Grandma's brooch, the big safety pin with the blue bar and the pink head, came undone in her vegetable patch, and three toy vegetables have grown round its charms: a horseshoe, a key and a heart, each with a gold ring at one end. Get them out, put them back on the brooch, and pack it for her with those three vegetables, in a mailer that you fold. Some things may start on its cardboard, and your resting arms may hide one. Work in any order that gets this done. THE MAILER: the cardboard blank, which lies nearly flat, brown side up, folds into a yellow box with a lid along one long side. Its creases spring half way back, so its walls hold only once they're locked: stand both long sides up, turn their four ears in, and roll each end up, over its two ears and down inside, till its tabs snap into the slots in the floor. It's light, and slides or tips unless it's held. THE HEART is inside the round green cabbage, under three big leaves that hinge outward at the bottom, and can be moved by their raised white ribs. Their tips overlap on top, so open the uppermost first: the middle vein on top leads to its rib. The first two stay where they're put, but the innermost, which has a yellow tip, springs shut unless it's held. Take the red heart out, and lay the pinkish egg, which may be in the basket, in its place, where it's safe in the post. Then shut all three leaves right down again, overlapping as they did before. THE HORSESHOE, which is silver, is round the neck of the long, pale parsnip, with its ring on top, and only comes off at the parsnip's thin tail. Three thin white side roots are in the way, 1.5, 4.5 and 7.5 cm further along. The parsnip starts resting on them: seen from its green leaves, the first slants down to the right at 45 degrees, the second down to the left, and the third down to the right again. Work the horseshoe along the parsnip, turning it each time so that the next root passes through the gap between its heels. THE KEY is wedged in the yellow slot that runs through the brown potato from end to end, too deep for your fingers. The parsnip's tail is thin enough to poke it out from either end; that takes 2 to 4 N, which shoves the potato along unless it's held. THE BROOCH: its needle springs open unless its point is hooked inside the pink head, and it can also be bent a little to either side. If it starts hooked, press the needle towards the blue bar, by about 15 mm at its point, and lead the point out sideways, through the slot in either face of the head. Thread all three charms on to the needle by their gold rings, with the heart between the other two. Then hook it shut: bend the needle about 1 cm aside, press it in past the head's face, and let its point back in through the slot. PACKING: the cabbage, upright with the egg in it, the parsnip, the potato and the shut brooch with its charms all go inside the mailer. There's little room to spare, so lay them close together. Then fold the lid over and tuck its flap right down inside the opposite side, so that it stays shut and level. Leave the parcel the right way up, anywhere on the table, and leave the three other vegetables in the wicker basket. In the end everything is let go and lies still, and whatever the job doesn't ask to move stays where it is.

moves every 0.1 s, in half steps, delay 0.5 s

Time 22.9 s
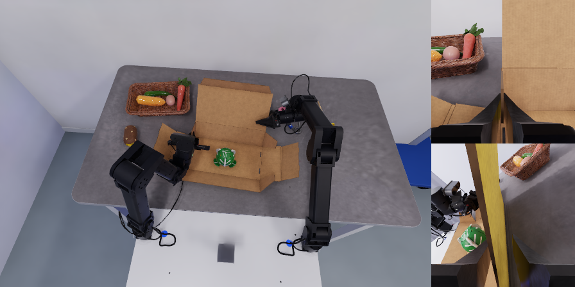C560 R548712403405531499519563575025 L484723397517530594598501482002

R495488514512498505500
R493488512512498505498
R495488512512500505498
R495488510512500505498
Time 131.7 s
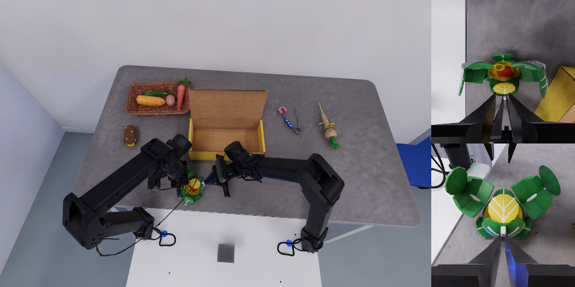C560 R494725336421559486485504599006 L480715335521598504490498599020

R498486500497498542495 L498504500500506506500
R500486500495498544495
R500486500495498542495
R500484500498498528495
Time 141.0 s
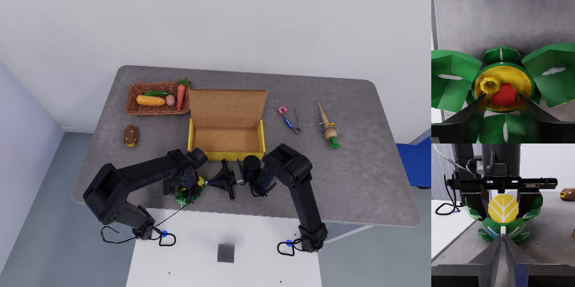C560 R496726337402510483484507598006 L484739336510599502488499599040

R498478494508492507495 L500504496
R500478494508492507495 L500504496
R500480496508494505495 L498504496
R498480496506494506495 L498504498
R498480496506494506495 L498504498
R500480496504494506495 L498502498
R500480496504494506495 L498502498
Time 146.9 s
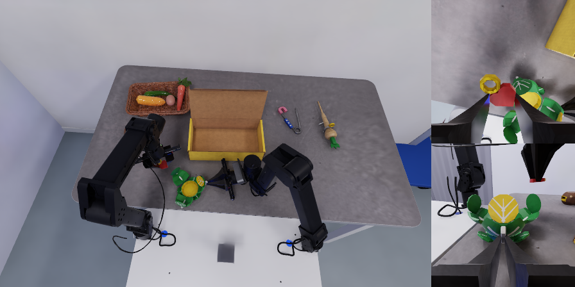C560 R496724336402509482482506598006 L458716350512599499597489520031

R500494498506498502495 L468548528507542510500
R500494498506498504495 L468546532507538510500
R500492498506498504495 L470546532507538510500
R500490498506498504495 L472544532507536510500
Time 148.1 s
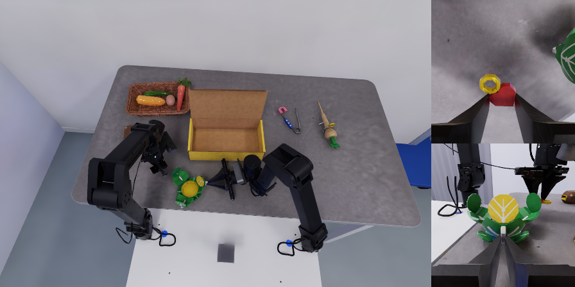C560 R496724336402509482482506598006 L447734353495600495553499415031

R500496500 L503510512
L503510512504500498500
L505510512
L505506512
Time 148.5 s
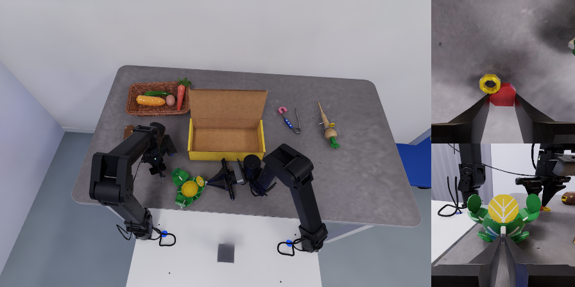C560 R496724336402509482482505598006 L445738354492600495545499411031

L505502512
L505500510
L505500510
L505500510
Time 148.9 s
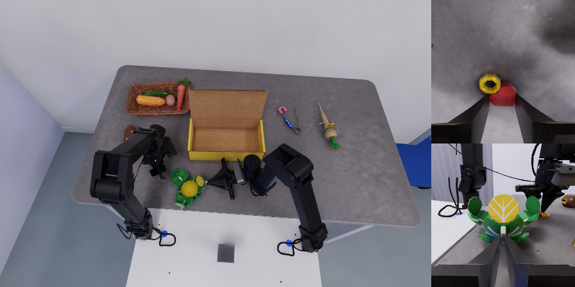C560 R496723336402508481482504598006 L445741354491600495545499411031

L505500510
L504500508
L504500508
L504500508
L505500510
L504500508
L504500508
L504500508
L504500508
R500502500 L504500508504502498514
R500504500 L504500508504502498512
R500506502498502498495 L508470507504498496508
R500506502 L512440503502496494500
R500506502 L510432505504494496500
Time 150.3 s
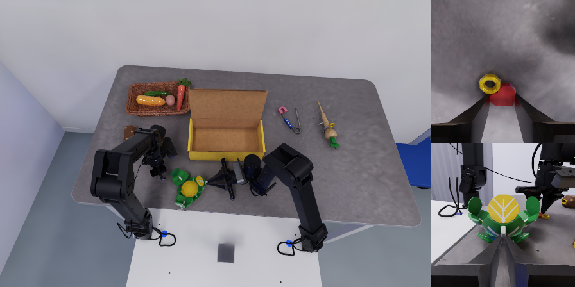C560 R496723336402508481481503598006 L444742354491599495545499410031

R500510502496502496495 L509434513508486498500
R500514502 L507430522512476497500
R500514502 L505438524514476497500
R500508502 L506452536514474495500
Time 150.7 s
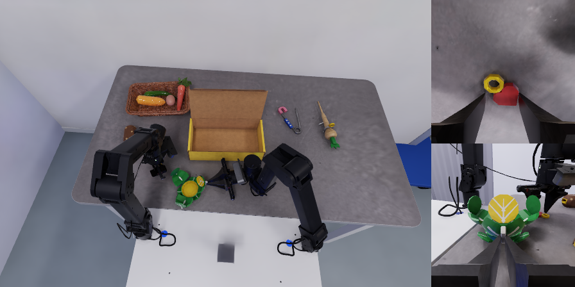C560 R496724336402508481481503598006 L445739356491600497544501410042

L507458554514472495500
L507466550514476495500
L507478554514476495506
L508488566516472493506
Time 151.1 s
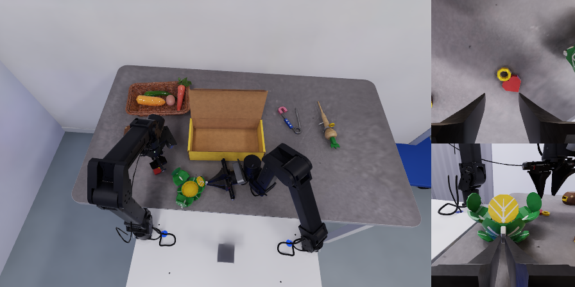C560 R497725336402509481482505598006 L446727360492600503551506414042

L506490564516476495500
L506490566518474493500
L509490574518472493500
L506490566516476493500
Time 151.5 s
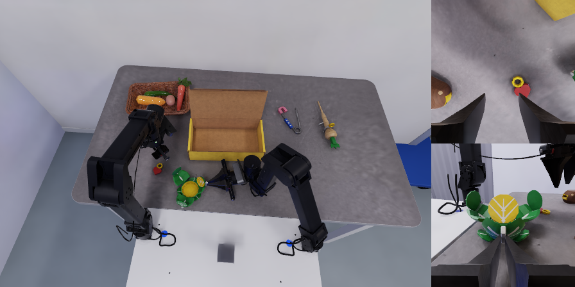C560 R497726336402509481482506598006 L447721368493599509563511423044

L506490568516474493500
L507490574517472491500
L506492566518476493500
L506490566517476491505
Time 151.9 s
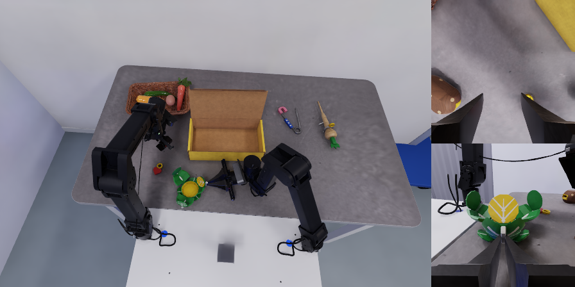C560 R497726336402509481482506598006 L448721380494599515574515435048

L507490576519472489505
L506490568517476491500
L506490568515476489500
L507490576517474489500
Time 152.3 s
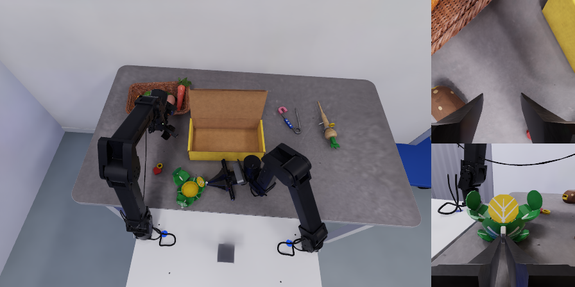C560 R497726336402509481482506598006 L450722392495597522584516448048

L506490566515476489500
L506490566515476489500
L507488576517474487500
L504490566517478489500
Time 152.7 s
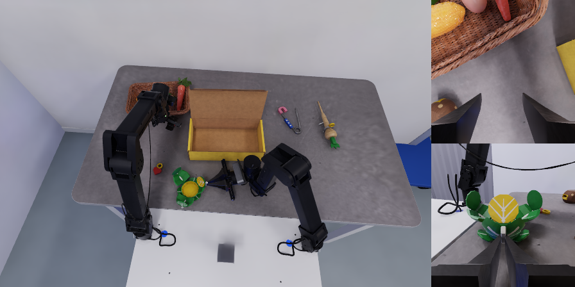C560 R497726336402509481482506598006 L451722404496595530591516461052

L504490564517476487505
L504488568517476487505
L506490566515478487500
L503490542509486491500
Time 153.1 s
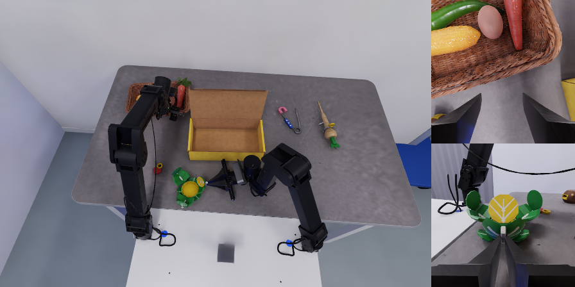C560 R497726336402509481482506598006 L453722417497593537596513476052

L500496534508490494500
L500502532508490494500
L500506532508490494500
L500502528508492494500
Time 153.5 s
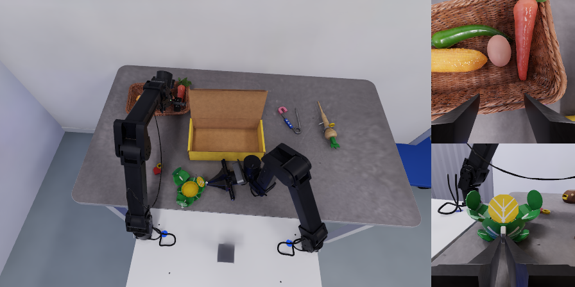C560 R497726336402509481482506598006 L454722429497590544599508490057

L500496526508494496500
L499496524508494496500
L499498524508494496500
L499498524508494496500
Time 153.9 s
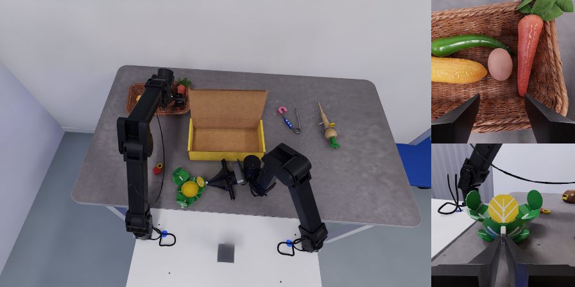C560 R497726336402509481482506598006 L454723434498588547600505496057

L499496522506494496500
L499492516506496498500
L499492510
L499492508
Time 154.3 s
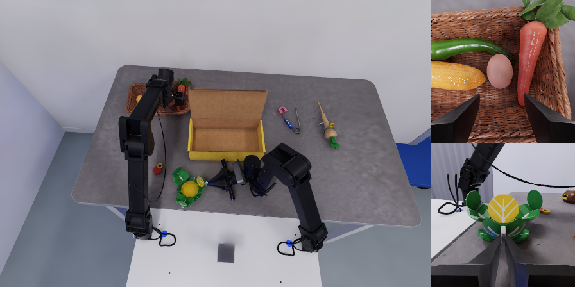C560 R497726336402509481482506598006 L455725437498588548600502499057

L499492508
L498492506
L498492506
L498492506
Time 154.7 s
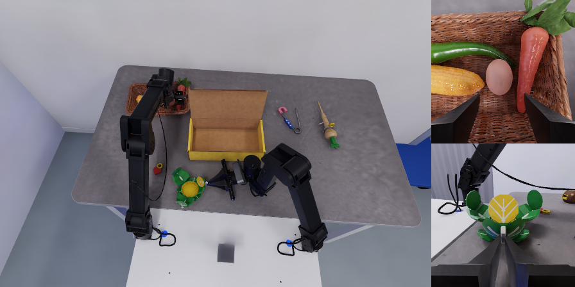C560 R497726336402509481482506598006 L455726440498587550600501501057

L498492506
L498492506
L498492506
L498492506
L498492506
L498494504
L498494504
L498494504
L498494504
L498494504
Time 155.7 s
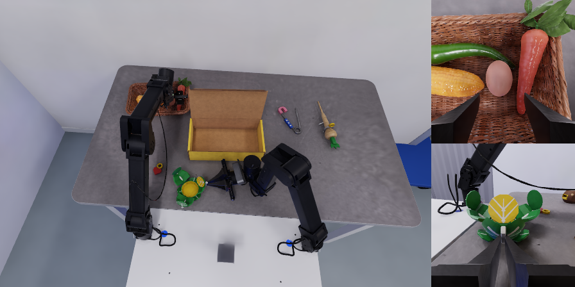C560 R497726336402509481482506598006 L455726440498586550600501502057

L498494504
L500494504
L500494504
L500494504
L500494504
L497506516498496498494
L494516526494492498494
L491528523490492499494
L493524508490494501500
L496518504494498500500
L498516506
L499520508
L498518506
L498516506
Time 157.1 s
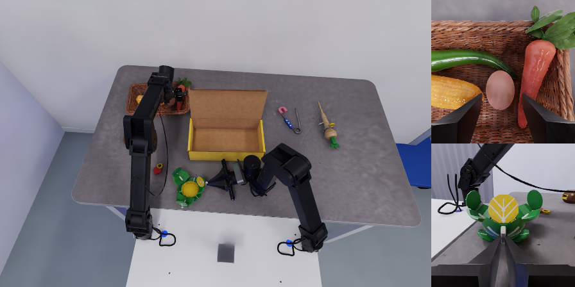C560 R497726336402509481482506598006 L454728445498588548600500505050

L497512508
L497514508
L498510504500500500494
L498506502500500500494
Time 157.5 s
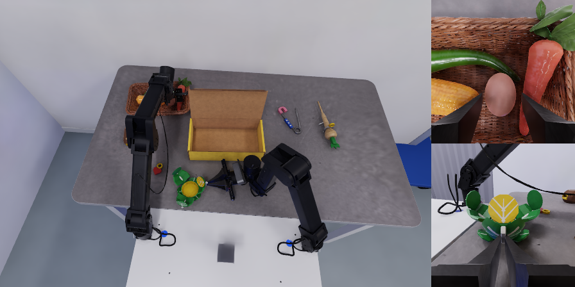C560 R497726336402509481482506598006 L454731446498588547600500506050

L500504502500500500488
L500504500500500500488
L500504498500500500488
L500504498500500500494
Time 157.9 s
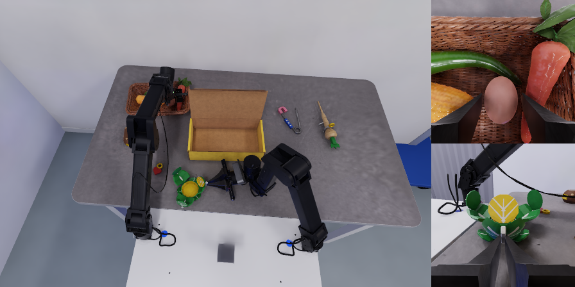C560 R497726336402509481482506598006 L453733448497588547600500506048

L500504498498500500494
L500504498498500500494
L500504498498500500504
L500504498
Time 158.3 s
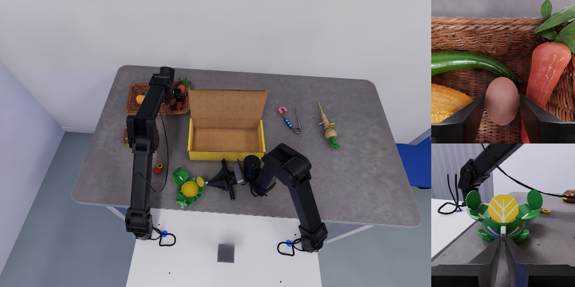C560 R497726336402509481482506598006 L453733448497588548600499506043

L500504498
L500504498
L500504498
L500504498
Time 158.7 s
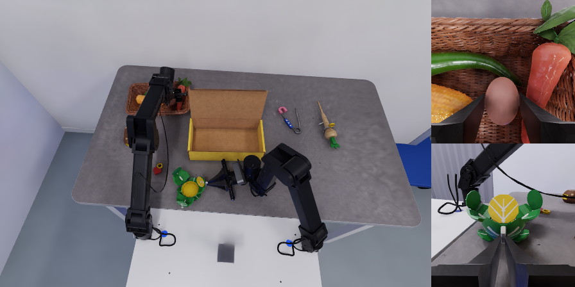C560 R497726336402509481482506598006 L453733448497588548600499506043

L500504498
L500504498
L500504498
L500504498
L500504498
L500504498
L501460482
L502418466
L501406456498486492500
L501420454497472484500
L499454444493464480500
L496468436493462478500
L494474436495462480500
L492478436495462480500
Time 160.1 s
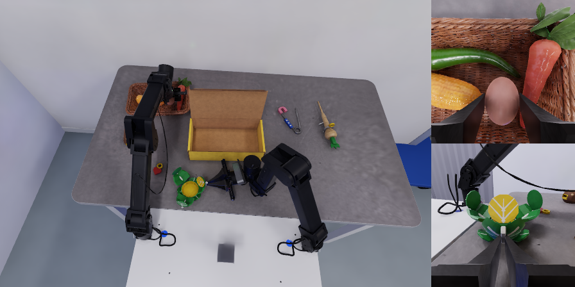C560 R497726336402509481482506598006 L453725444497589546600499507043

L492482436495460482500
L492482436497460482500
L492482434497460482500
L492482436497460482500
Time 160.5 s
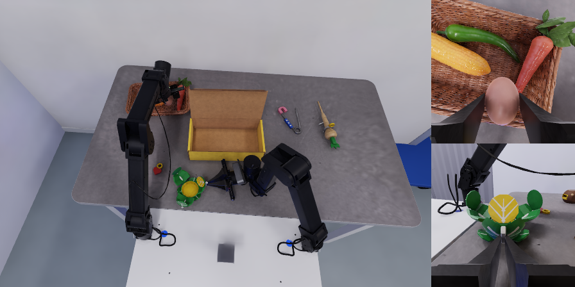C560 R497726336402509481482506598006 L453717433498591541595489528043

L494484436495460484500
L498486432493460484500
L503488426493460484500
L507490423493460484500
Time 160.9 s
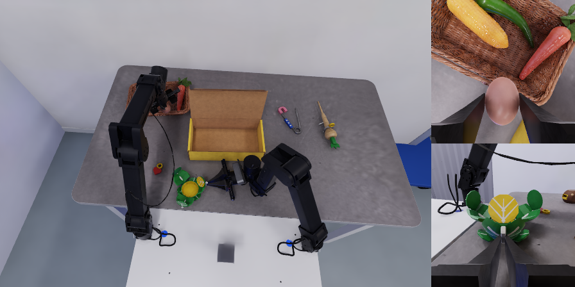C560 R497726336402509481482506598006 L451714420499593536584481551043

L515492423493460486500
L517494423491462489500
L511494447494474492500
L511494447494474492500
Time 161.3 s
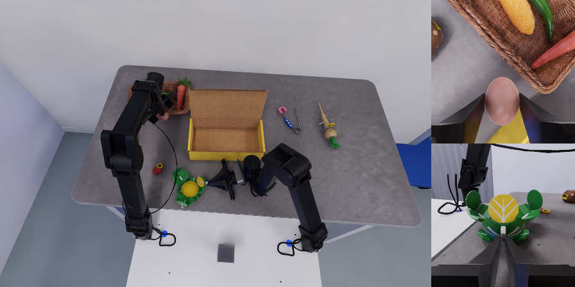C560 R497726336402509481482506598006 L450712407500595532566476571043

L514496435494470492500
L513494445494474494500
L510494443494474494500
L514496433492470493500
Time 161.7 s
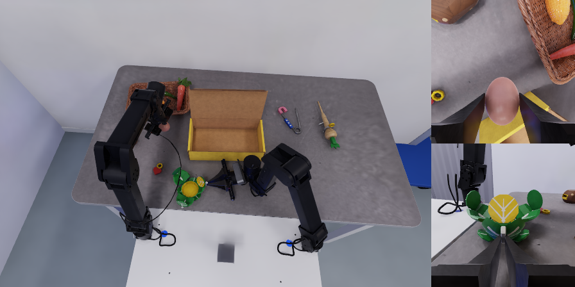C560 R497726336402509481482506598006 L453712393501596527546476586043

L512494441494474494500
L514496439494474494500
L520498433492474495500
L520496433492474495500
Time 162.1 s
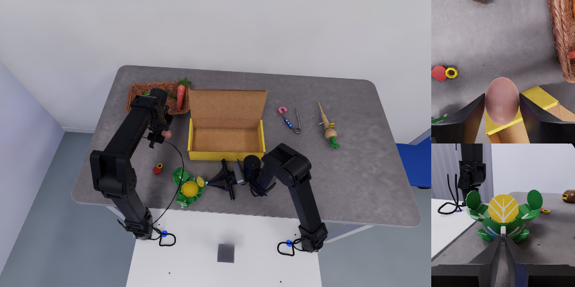C560 R497726336402509481482506598006 L455711383502597523530478593043

L526496432490476497500
L532496430490478497500
L535498426490478497500
L519498451492484499500
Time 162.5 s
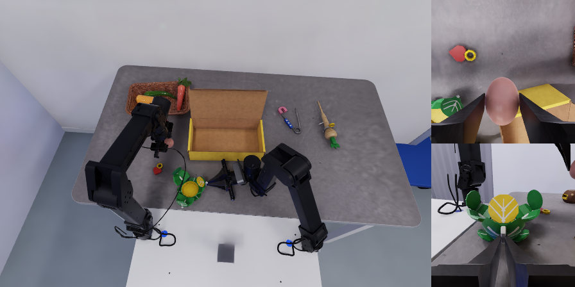C560 R497726336402509481482506598006 L458711372503598519515481597043

L521498453492486500500
L530498442490486501500
L534496434490486501500
L519498453492488500500
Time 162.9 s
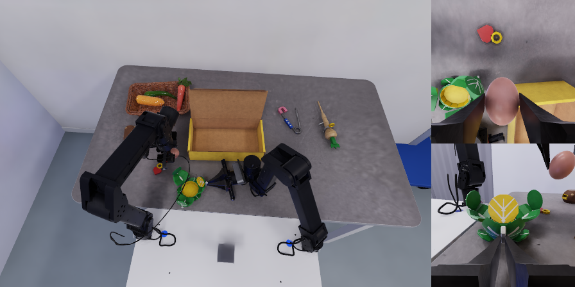C560 R497726336402509481482506598006 L465711360504599514501486599043

L513498459494490500500
L514498461494492500500
L516496461494492500500
L510498467494494500500
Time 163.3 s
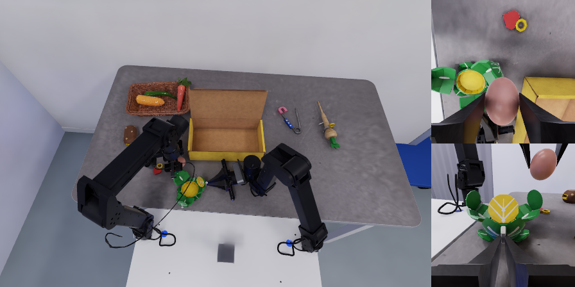C560 R497726336402509481482506598006 L471711350505599509493492599043

L506498474496494500500
L505498478
L503498478496496502500
L501498480
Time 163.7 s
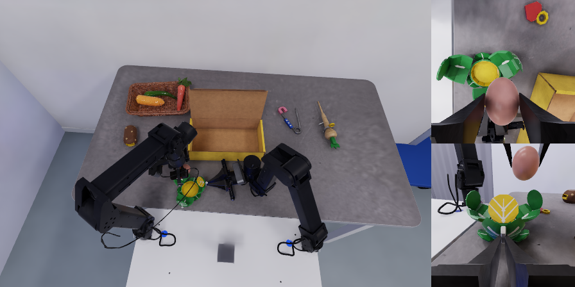C560 R497726336402509481482506598006 L476711343506600505488495599043

L501498480
L503498480496498502500
L499498484
L495498490
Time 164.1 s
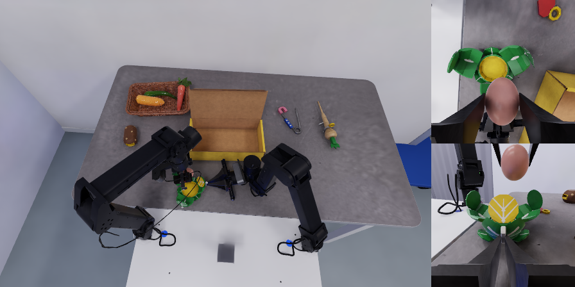C560 R497726336402509481482506598006 L478711339506600504486497599043

L494498492
L494498492
L494498494
L492498495
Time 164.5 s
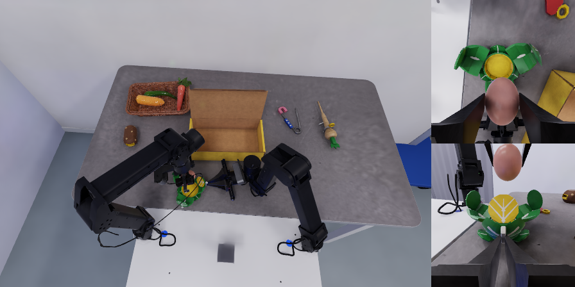C560 R497726336402509481482506598006 L480711337506600502485499599043

L494498494
L494498494
L494498494
L494498494
L494498492
L494498494
L496498496
L496500496
L496500498
L496500498
L496500498
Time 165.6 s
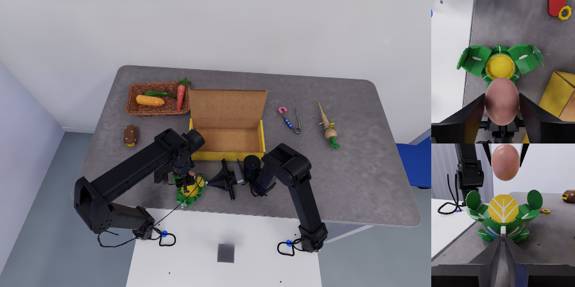C560 R497726336402509481482506598006 L480711336506600501484499599043

L496500498
L496500498
L496498498
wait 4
L498530498
L496560494
L498548498
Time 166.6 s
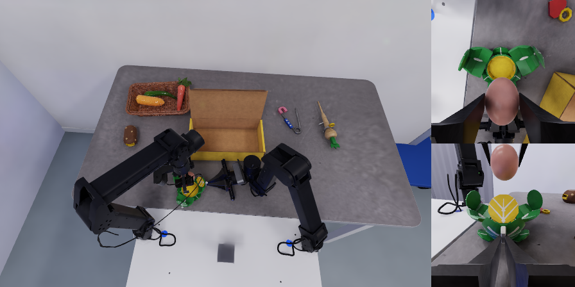C560 R497726336402509481482506598006 L479711336505600501484500599043

L504546504
L504552504
L504550502
L506540506
L504534504
L504530504
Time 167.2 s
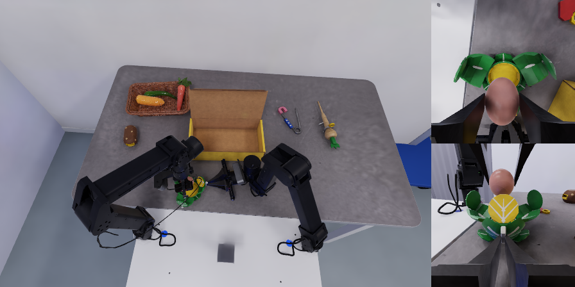C560 R497726336402509481482506598006 L478719334504600500484501599043

L504524504
L504522502
L502518502
L502516502
